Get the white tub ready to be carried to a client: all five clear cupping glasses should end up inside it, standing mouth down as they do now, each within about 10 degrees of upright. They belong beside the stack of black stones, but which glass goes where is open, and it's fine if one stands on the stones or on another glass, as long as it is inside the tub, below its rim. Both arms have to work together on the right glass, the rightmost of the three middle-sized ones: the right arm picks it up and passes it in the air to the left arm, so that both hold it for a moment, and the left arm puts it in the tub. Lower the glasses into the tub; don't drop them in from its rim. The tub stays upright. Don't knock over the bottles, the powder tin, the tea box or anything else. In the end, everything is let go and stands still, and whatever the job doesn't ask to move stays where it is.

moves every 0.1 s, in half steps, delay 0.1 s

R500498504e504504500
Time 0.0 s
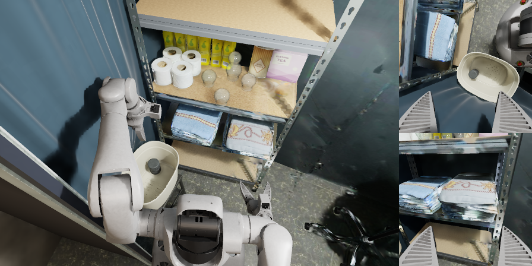C556 R564772366503538593600502497119e534702214 L440709403501595530494530405119e464620298

R501490516504502504500e512520497
R500480532511504509500e526540496
R499470550517504513500e540564497
R496464562519504517500e554584502
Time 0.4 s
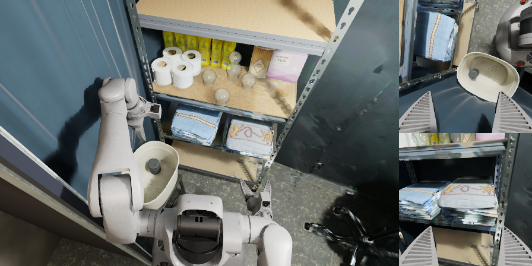C556 R564770370503534594600506494119e538707214 L440709403501595530494530405119e464620298

R493456575521502519500e567600512
R488450583521500519500e578614523
R482446591521498519500e587624540
R474440598521494519500e596628558
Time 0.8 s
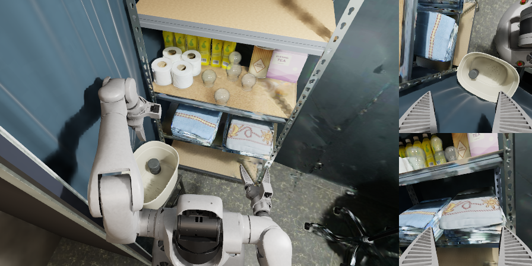C556 R564762384502522598598521493119e551725217 L440709403501595530494530405119e464620298

R469436600519492517500e602628579
R463432601517490513500e605620599
R458426599515488509500e608608619
R458422597512486503500e609592635
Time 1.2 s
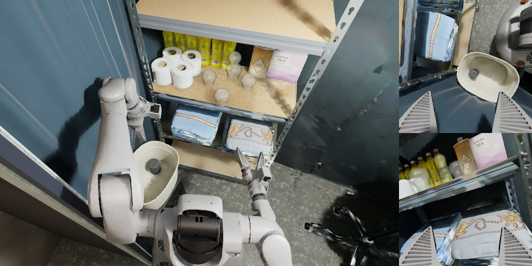C556 R558751403496511599594534500119e570748233 L440709403501595530494530405119e464620298

R458418591510486497500e606570647
R461414583509488491500e600548652
R469412574509490485500e594524650
R478412564507492482500e588502644
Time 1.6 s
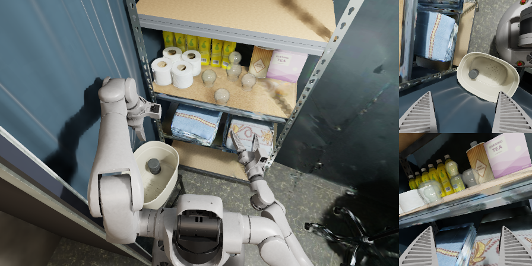C556 R551738419488507599594534509119e589760259 L440709403501595530494530405119e464620298

R488414555507494480500e579484635
R493416547507498478500e568472620
R500424536507500480500e557464602
R504428528507500482500e548460583
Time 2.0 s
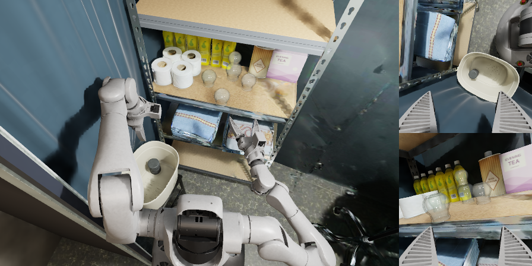C556 R549724429487506599597522512119e604758283 L440709403501595530494530405119e464620298

R509442519505502484500e536462566
R509454513503504486500e527470548
R507470508503502492500e516480531
R502484504e507490512
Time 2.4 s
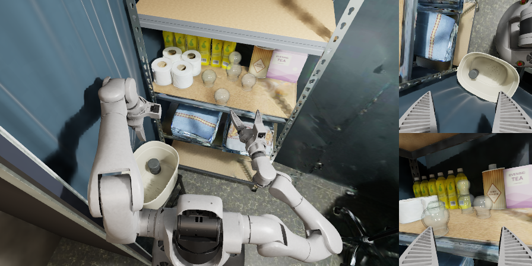C556 R550714432488505599599512511119e610752295 L440709403501595530494530405119e464620298

R502496502
hold
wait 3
R504496506e501498508
R511492519500502500500e497504520
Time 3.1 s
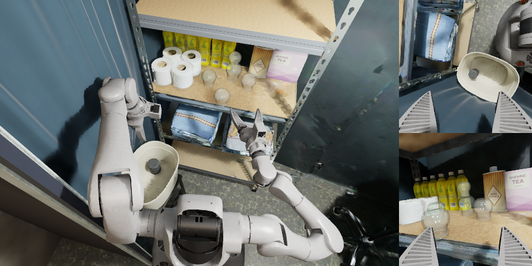C556 R550713433488505599599511511119e611751296 L440709403501595530494530405119e464620298

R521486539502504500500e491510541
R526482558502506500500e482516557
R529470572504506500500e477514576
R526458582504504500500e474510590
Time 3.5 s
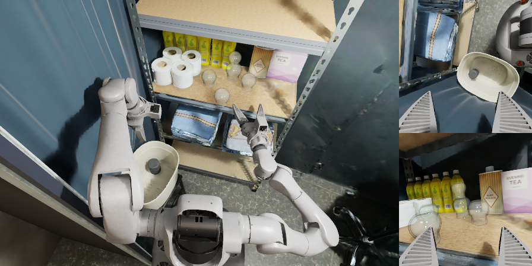C556 R555712441491505600599511508119e609753304 L440709403501595530494530405119e464620298

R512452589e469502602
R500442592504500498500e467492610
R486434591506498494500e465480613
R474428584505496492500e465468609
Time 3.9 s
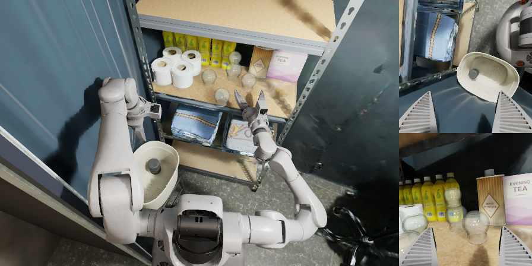C556 R556706459492504600599510507119e603752323 L440709403501595530494530405119e464620298

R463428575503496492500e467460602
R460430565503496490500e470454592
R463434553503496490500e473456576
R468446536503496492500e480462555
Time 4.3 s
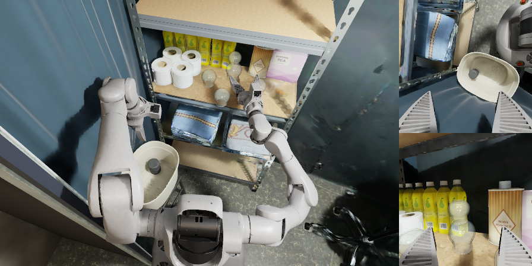C556 R550696473490504599599504510119e597746340 L440709403501595530494530405119e464620298

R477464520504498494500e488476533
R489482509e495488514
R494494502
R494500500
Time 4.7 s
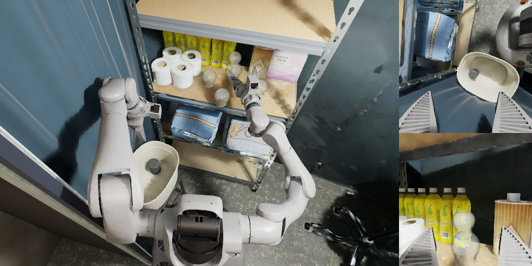C556 R547690477489503599599501511119e595742347 L440709403501595530494530405119e464620298

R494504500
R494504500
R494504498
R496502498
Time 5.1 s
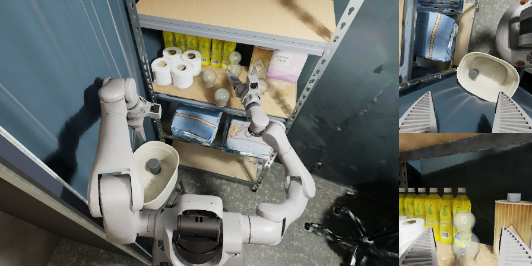C556 R547690477489503599599500511119e595742347 L440709403501595530494530405119e464620298

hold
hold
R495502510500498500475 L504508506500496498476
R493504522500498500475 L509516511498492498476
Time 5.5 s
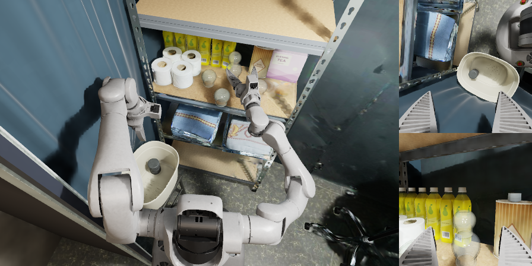C556 R546690477489503599599500511112e594742347 L440709404501595530494530405112e465620298

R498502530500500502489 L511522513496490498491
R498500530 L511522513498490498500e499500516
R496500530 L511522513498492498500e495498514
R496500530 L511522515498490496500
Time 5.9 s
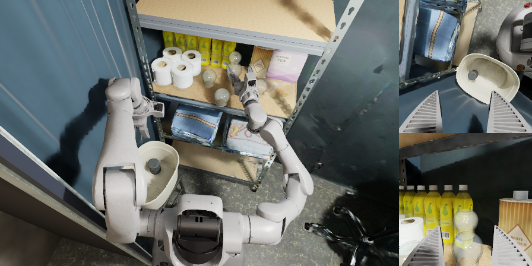C556 R545692483488503599599500512092e593741349 L442712406501596529500529404094e466621301

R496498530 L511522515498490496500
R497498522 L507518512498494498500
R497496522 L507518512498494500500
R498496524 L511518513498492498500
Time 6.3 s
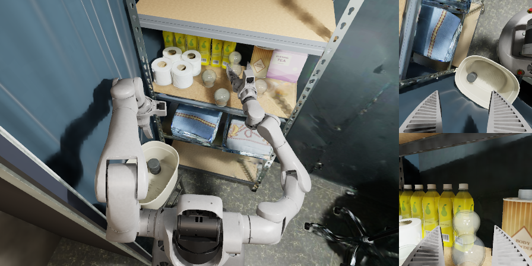C556 R544693488488503599599500512092e591740351 L444716408501596527506527404094e466621304

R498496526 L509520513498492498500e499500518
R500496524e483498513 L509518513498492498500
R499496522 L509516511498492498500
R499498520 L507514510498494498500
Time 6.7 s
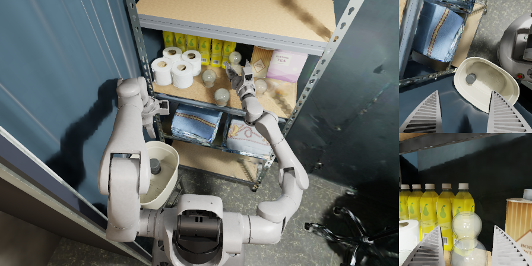C556 R543693493488503599599500512092e588740353 L446719411501597526512526404094e467621307

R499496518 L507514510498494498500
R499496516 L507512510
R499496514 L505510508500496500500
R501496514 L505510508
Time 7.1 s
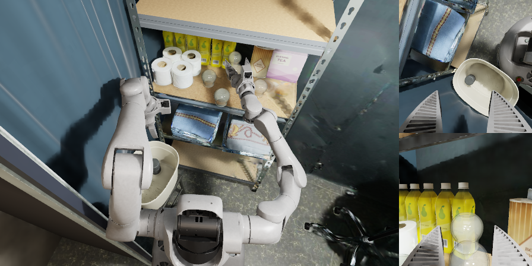C556 R543693496488503599599500512092e587739355 L447722412501597525515524404094e468622310

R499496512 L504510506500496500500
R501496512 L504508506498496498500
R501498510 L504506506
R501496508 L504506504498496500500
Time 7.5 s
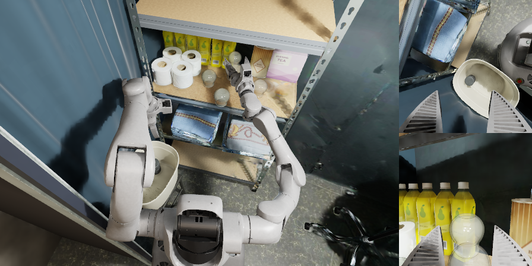C556 R543693498488503599599500512092e586738356 L448723413501597525517524405094e469623311

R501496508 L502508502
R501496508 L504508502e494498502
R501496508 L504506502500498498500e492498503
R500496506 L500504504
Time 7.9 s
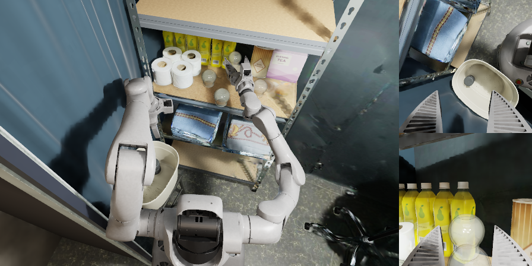C556 R543693500488503599599500512092e585738356 L449724414501597524519523405094e469623312

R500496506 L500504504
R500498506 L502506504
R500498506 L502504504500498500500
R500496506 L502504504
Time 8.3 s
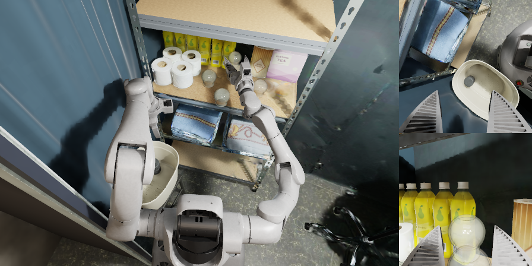C556 R542693501488503599599501512092e585738357 L449725414501597524520523405094e468623313

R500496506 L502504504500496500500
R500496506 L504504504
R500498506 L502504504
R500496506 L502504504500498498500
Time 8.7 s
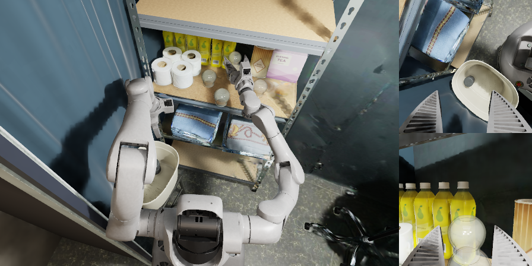C556 R542693502488503599599501512092e584737357 L449725415501597524522523405094e469623313

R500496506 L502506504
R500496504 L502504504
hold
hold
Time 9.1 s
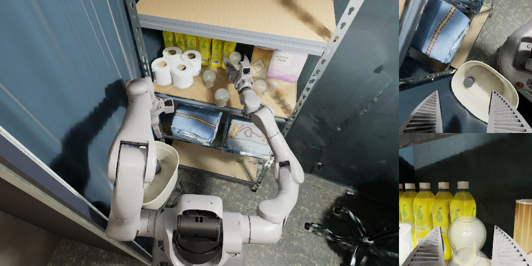C556 R542693502488503599599501512092e584737357 L450726415501597524522523405094e469623314

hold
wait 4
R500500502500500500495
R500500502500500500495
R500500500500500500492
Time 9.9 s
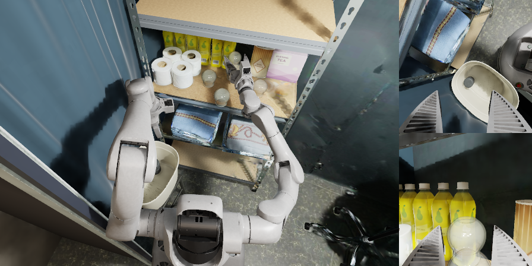C556 R542693503488503599599501512089e584737357 L450726415501597524523523405094e469623314

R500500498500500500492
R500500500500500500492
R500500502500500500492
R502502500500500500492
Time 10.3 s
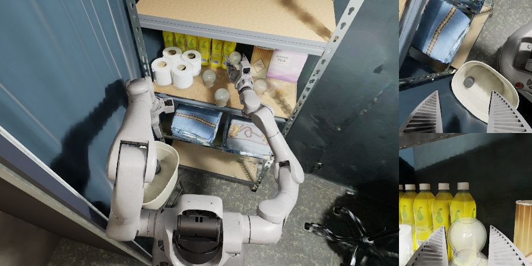C556 R542693503488503599599501512076e584737358 L450726415501597524523523405094e469623314

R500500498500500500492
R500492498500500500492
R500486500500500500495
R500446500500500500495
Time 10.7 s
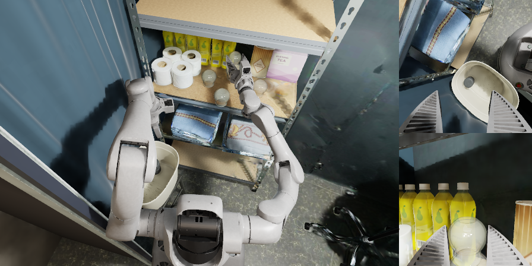C556 R542692503488503599599500512070e584736358 L450726415501597524523523405094e469623314

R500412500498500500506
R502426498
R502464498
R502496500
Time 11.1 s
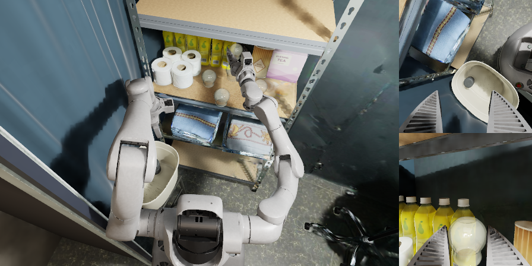C556 R542681503488503599599500512070e582730362 L450726415501597524523523405094e469623314

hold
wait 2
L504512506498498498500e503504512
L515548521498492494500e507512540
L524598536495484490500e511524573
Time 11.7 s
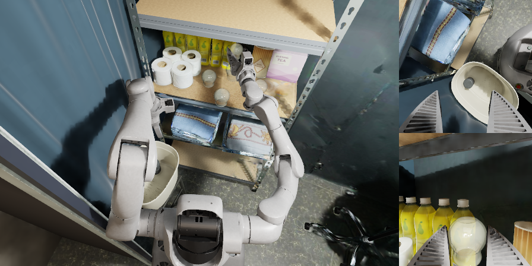C556 R542681503488504599599500512070e582729362 L451728417503597524524523406094e469624317

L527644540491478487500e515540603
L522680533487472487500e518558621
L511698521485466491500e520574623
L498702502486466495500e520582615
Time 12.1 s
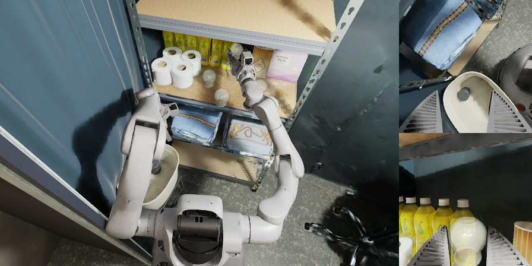C556 R542681503488504599599500512070e582729362 L456755426508597521543516411094e472632335

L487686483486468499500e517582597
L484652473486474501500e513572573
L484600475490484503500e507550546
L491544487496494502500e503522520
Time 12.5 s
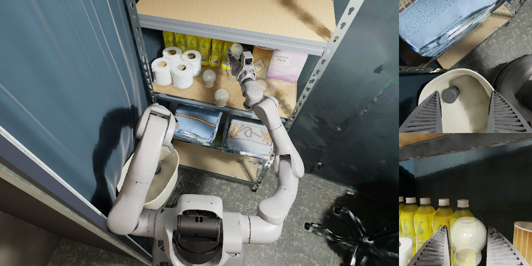C556 R542681503488504599599500512070e582729362 L455787425506599515560509421094e475646351

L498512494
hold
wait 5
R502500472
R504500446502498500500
